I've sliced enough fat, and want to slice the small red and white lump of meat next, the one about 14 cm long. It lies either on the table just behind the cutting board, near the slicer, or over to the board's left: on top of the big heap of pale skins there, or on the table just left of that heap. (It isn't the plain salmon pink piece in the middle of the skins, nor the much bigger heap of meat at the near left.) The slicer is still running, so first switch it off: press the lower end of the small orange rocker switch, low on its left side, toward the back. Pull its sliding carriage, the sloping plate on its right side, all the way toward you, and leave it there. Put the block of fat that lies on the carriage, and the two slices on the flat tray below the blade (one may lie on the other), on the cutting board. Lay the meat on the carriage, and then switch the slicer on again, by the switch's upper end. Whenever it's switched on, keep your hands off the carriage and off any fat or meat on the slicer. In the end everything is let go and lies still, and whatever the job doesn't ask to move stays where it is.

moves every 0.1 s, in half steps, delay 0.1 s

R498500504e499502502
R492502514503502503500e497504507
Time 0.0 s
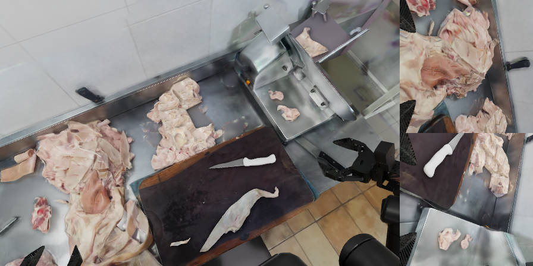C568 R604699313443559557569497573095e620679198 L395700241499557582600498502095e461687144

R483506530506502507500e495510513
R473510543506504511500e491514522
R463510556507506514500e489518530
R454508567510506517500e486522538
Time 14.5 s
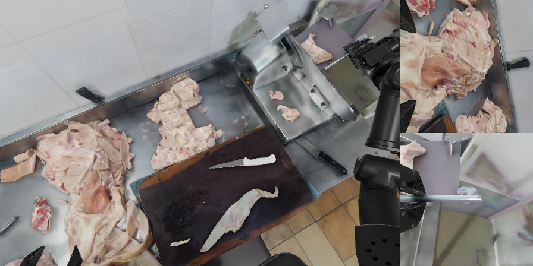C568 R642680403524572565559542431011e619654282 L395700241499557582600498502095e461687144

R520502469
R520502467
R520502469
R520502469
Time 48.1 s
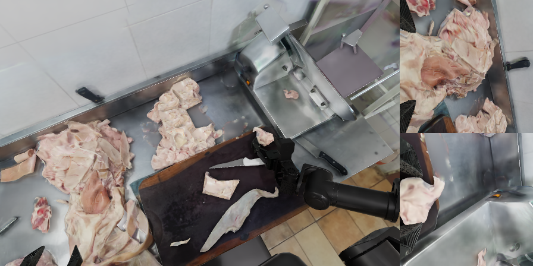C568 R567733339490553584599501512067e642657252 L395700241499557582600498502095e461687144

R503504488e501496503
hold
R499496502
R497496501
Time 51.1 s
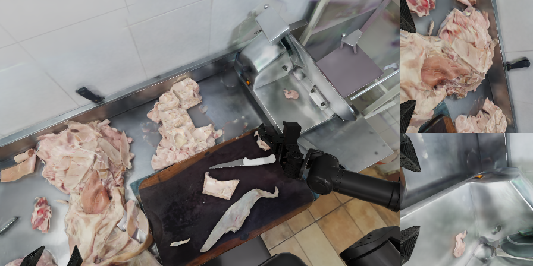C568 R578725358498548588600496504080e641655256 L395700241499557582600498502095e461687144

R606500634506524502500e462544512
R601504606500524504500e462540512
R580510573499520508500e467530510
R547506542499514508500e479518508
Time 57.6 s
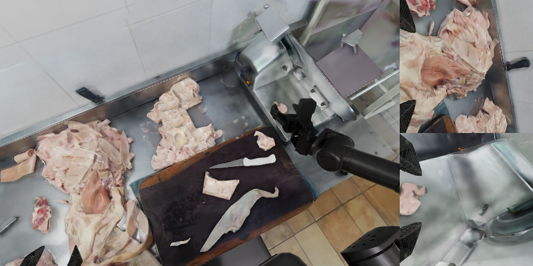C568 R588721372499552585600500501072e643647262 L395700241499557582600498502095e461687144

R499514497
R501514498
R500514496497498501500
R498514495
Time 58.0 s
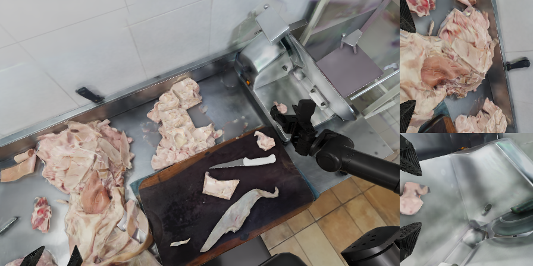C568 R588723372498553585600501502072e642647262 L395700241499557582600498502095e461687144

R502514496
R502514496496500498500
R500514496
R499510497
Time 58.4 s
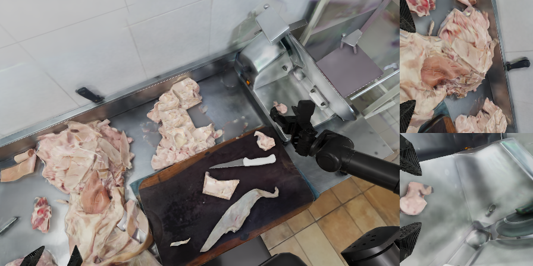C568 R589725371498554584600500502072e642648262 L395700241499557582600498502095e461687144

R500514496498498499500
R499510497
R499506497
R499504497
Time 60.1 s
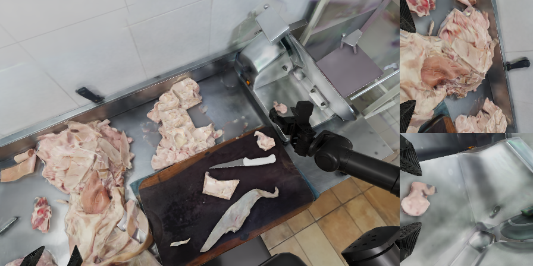C568 R588728371497555584600500503072e641650262 L395700241499557582600498502095e461687144

R499506506
R498508504
R498506504
R500506504
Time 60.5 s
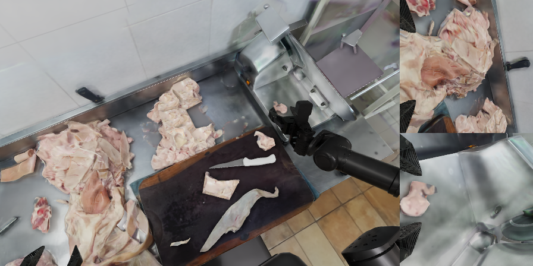C568 R588729372497555584600500503072e640651262 L395700241499557582600498502095e461687144

R499506506
R499506506
R498506504
R499504502
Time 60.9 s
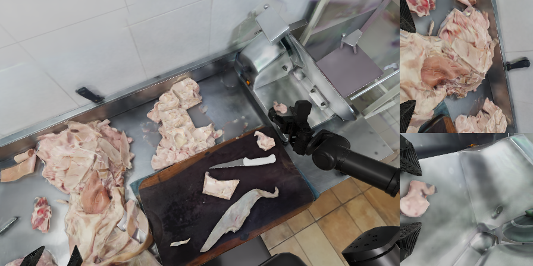C568 R588730373497555584600500503072e640652262 L395700241499557582600498502095e461687144

R500506500
R500506500
R500506500
R499504502
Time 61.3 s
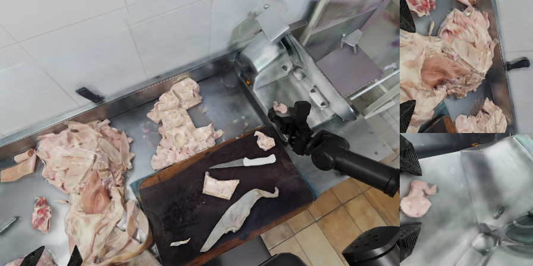C568 R588731373497555584600500503072e639653262 L395700241499557582600498502095e461687144

R499506502
R500506500
R501506498
R501508498
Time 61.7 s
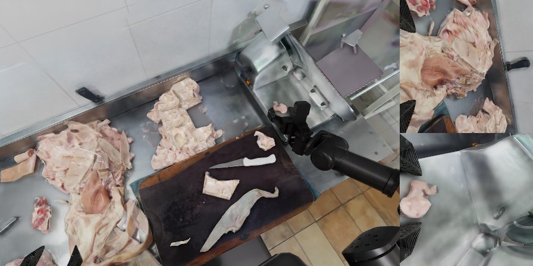C568 R588732374497554584600500503072e639654262 L395700241499557582600498502095e461687144

R501510498
R502512496
R500514496
R500500500500500500500
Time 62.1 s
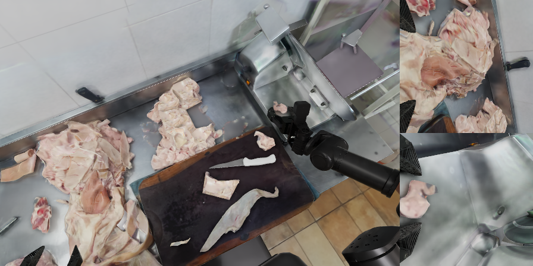C568 R588732375497553585600500503072e638654262 L395700241499557582600498502095e461687144

R500500500
hold
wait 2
R502500494498500499460
R502498490497500501460
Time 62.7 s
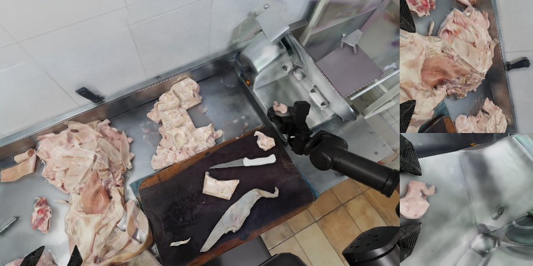C568 R588732375497553584600500503069e638654262 L395700241499557582600498502095e461687144

R502500490497500501460
R503506493498500499460
R502506496498500499460
R502506496498500499460
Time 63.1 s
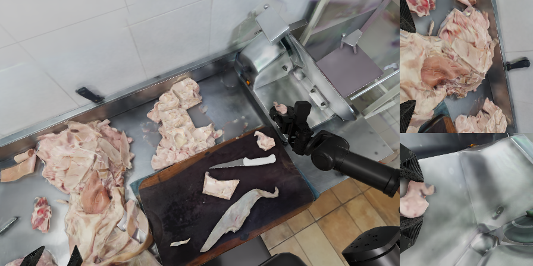C568 R588731374497554584600501503053e639653262 L395700241499557582600498502095e461687144

R494466493
R487426490
R491434501
R499470506
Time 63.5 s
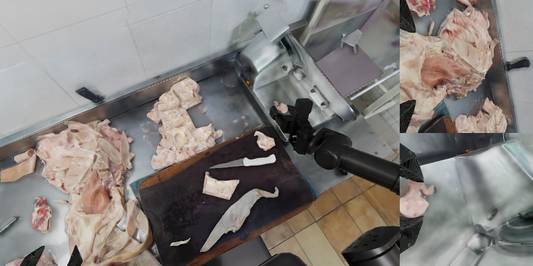C568 R586722373497555584600501504053e641648263 L395700241499557582600498502095e461687144

hold
hold
hold
R479502493500494500490e499506497
R426510471499474502490e496520490
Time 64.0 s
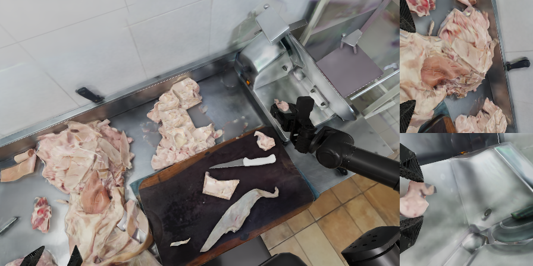C568 R586722372496555584600500504053e642647263 L395700241499557582600498502095e461687144

R361520439498452506490e495540476
R332528405495440507490e491556464
R338528381494436504490e491564450
R373526374494440499490e491562440
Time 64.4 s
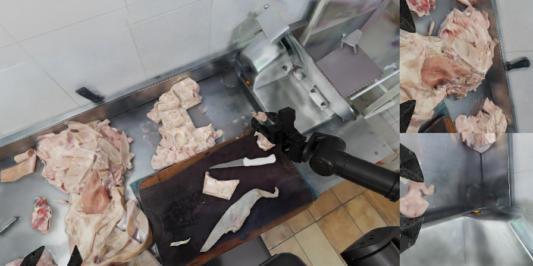C568 R553727354460557572588501547053e641656256 L395700241499557582600498502095e461687144

R417528382493452497490e491556433
R459528402493464495490e493546434
R487524427494478493490e496534444
R502516460496490494490e496520464
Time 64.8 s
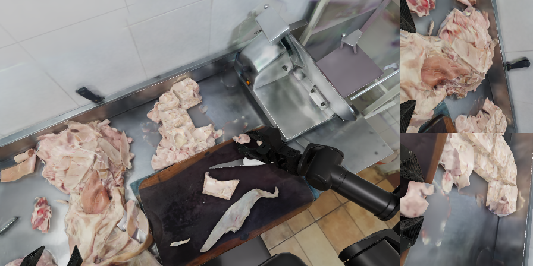C568 R542733333445562555571500571053e639665246 L395700241499557582600498502095e461687144

R502504486e498508484
hold
hold
hold
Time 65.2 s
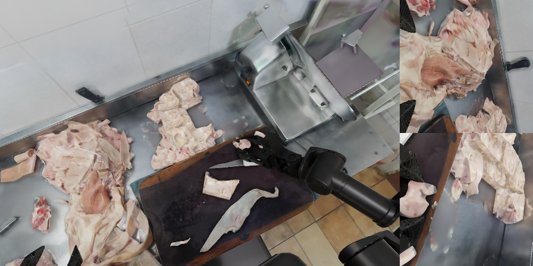C568 R543734331444563554570500572053e639667243 L395700241499557582600498502095e461687144

hold
R499496502500500500540
R499496502500500500540
R494462499496504498538
R488430497494508498522
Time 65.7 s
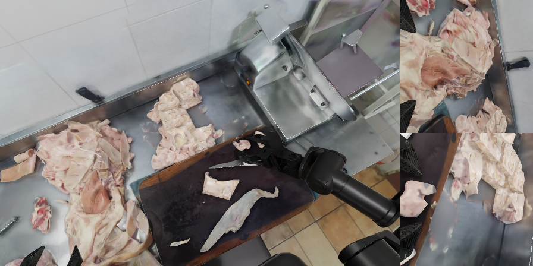C568 R543733331445564554570500571079e638667243 L395700241499557582600498502095e461687144

R473412502493514497508
R468424497488520493500
R455420498487520495500
R454418502486520496500
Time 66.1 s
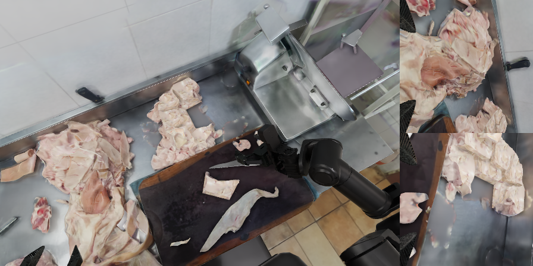C568 R540720328457573553579503561095e633671248 L395700241499557582600498502095e461687144

R465442511495512502500
R479472513
hold
hold
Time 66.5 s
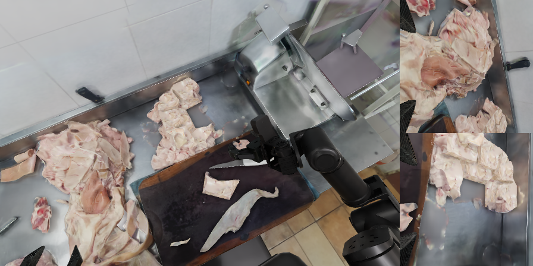C568 R534712329460575553583505555095e622677254 L395700241499557582600498502095e461687144

hold
L492502503500498500500e498502504
L474508511503490499500e495504513
L448516519503480497500e490510528
L427524528505472493500e484512543
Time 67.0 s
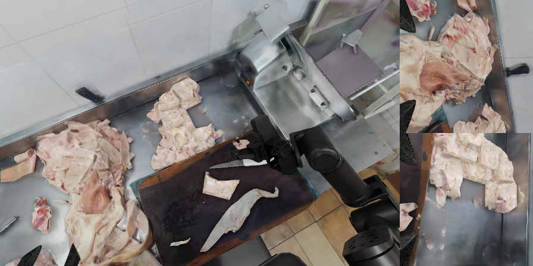C568 R535712329460575553583505555095e622677254 L391701242495556583600498508095e460687146

L409534535505466493500e478514556
L403544539504462491500e474514567
L401550543501460487500e470510576
L405556544497458488500e467506584
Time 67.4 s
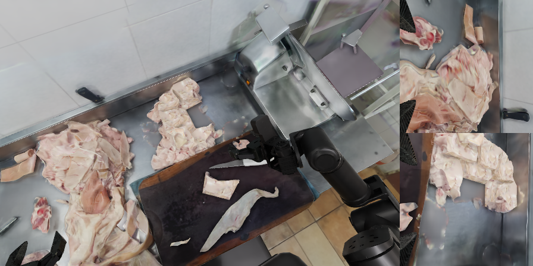C568 R535712329460575553583505555095e622677254 L371710248475555579594493535095e456690157

L412560543494460489500e467500588
L426562542490462487500e467494588
L440560540487464486500e465488587
L455552540484470487500e467482584
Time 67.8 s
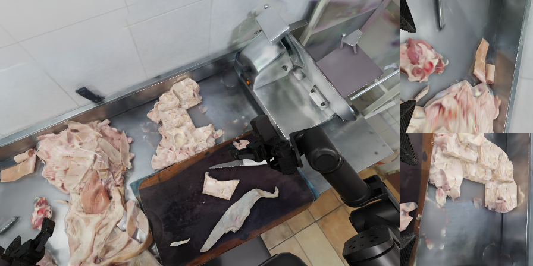C568 R535712329460575553583505555095e622677254 L352724254457564564577490562095e449689174

L466544533482474490500e471478579
L477534529482478492500e475476570
L486526527483484493500e478474562
L493516521485488494500e481476550
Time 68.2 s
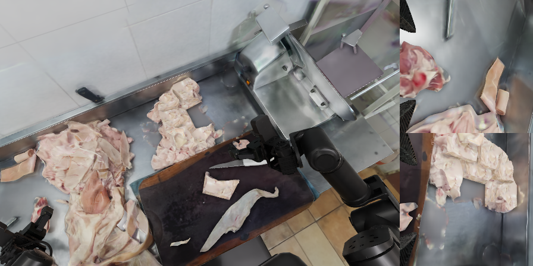C568 R535712329460575553583505555095e622677254 L345734259451575543562496578095e443685190

L496510514488490497500e486482538
L499502513494496498500e492488523
L503502508e496494509
hold
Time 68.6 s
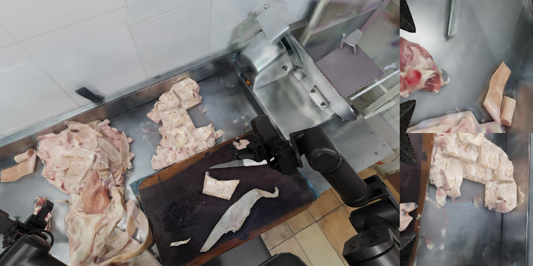C568 R535712329460575553583505555095e622677254 L344735260450579537559499581095e441682195

hold
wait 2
L499504502
L497508501
L495508502
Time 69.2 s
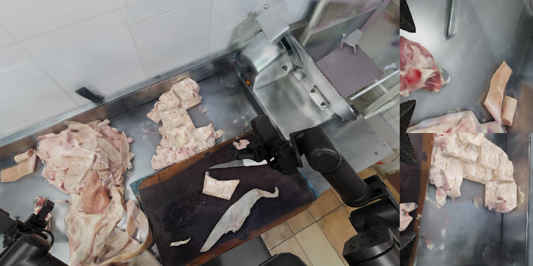C568 R535712329460575553583505555095e622677254 L344736261451579537559499581095e441682196

L495506502
L497506503
L497506503
L495508502
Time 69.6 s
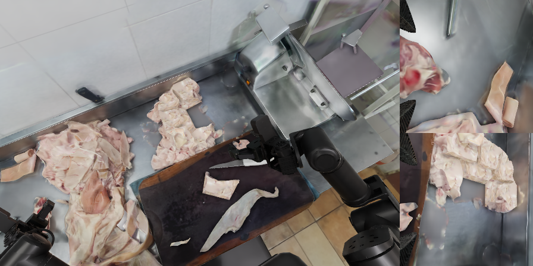C568 R535712329460575553583505555095e622677254 L344738261451579537559499581095e441682196

L495506502
L497506503
L496508505
L497508503
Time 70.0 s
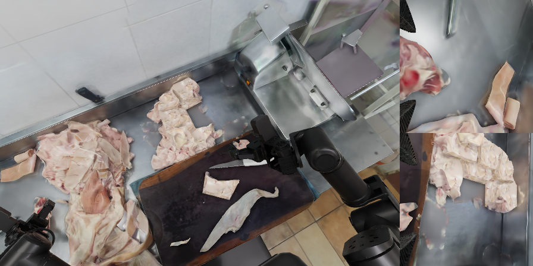C568 R535712329460575553583505555095e622677254 L343739261451579537559499581095e440681196

L497506501
L497506501
L497508501e493498491
L498506499e491498490
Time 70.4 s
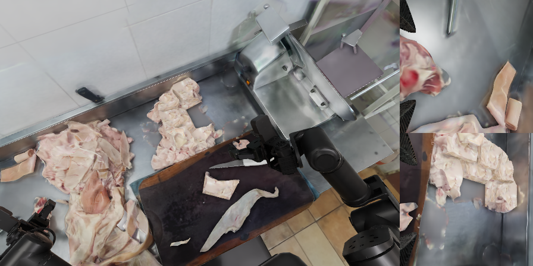C568 R535712329460575553583505555095e622677254 L343741262451579537559499581095e440681196

L498508495
L498510499
L500508500
L500508500
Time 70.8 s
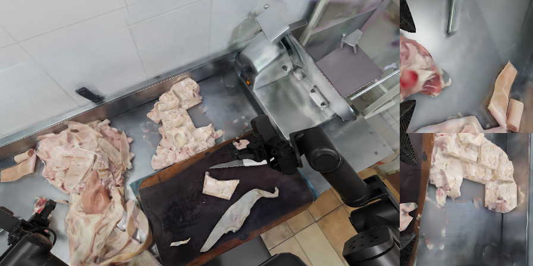C568 R535712329460575553583505555095e622677254 L342742262450579537559499581095e439681195

L500508500
L503508499
L502508501
L502512501
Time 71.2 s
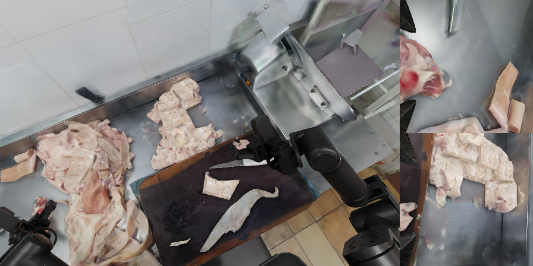C568 R535712329460575553583505555095e622677254 L342743262450579537559499581095e439681195

L503512499
L503512499
L503514499
L503512499
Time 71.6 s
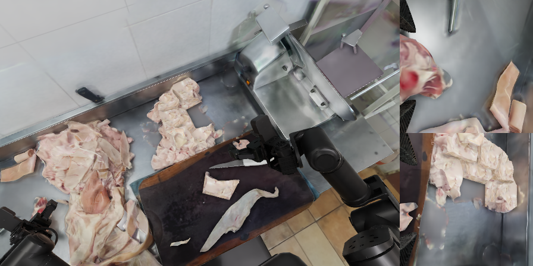C568 R535712329460575553583505555095e622677254 L342745262450578537559499581095e439681195

L503508497
L503504497e495500491
L501504498e495500491
L498502495
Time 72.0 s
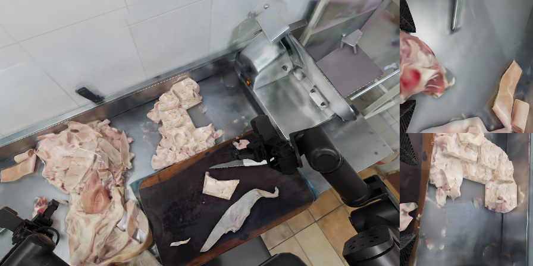C568 R535712329460575553583505555095e622677254 L343746262451579537559499581095e439681194

hold
hold
hold
hold
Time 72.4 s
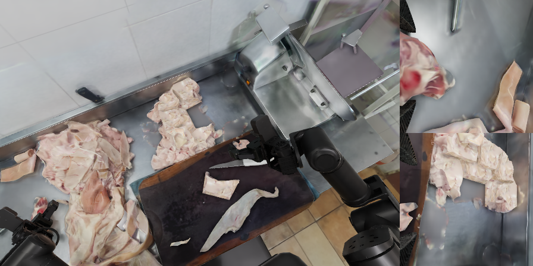C568 R535712329460575553583505555095e622677254 L342746262450579537559499581095e439681194

hold
hold
hold
L500500500500498500460
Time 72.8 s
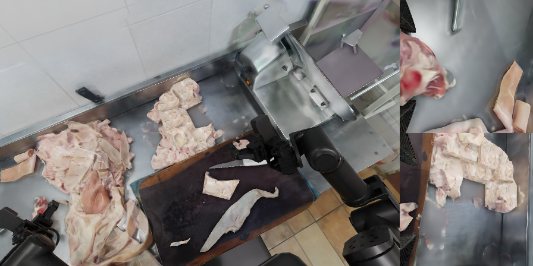C568 R535712329460575553583505555095e622677254 L343746262450579537559499581095e439681194

L499502502500498500460
L500502500500500500460
L504506502498500499460
L504506502498500499460
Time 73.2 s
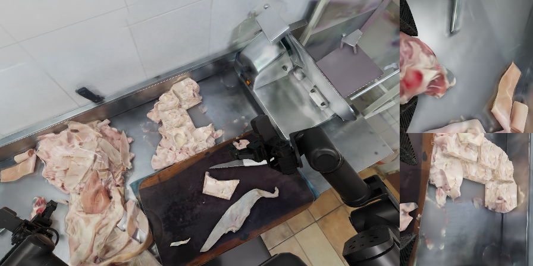C568 R535712329460575553583505555095e622677254 L342746262450578536558499581088e439681194

L504506500498500499460
L504464500500504500490
L506422501500508500490
L500410504501520503490
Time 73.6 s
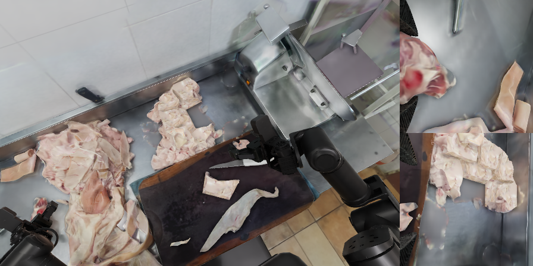C568 R535712329460575553583505555095e622677254 L344742261452580536559500580088e438681193

L504424506501532503490
L516442498499534502490
L527448498498534504490
L542452503498536504490
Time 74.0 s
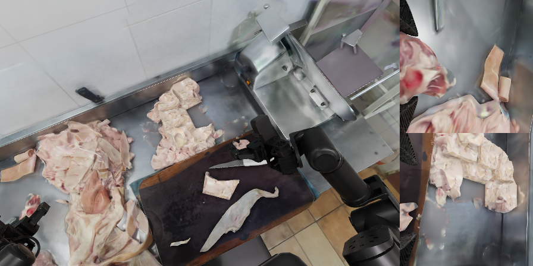C568 R535712329460575553583505555095e622677254 L346727262460579547575499566088e431677184

L554456506499536502490
L558458507499534502490
L559458505497534501490
L560458506499536502490e472464449
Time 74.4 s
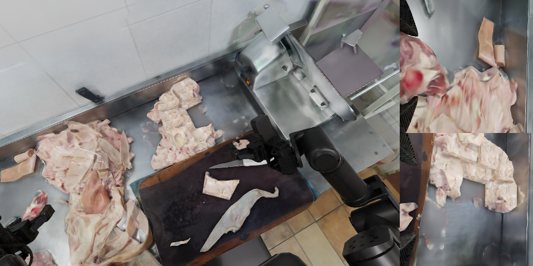C568 R535712329460575553583505555095e622677254 L357718263473579556590499545088e426673173

L558458507499534502490
L559460503499534502490
L562456507499536502490
L560458506499536502490
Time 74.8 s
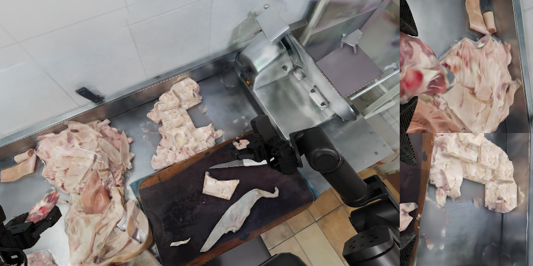C568 R535712329460575553583505555095e622677254 L370709265488579561598499520088e421665164

L560458508499534502490
L535478504499520502490
L510492502499506502490e492486492
hold
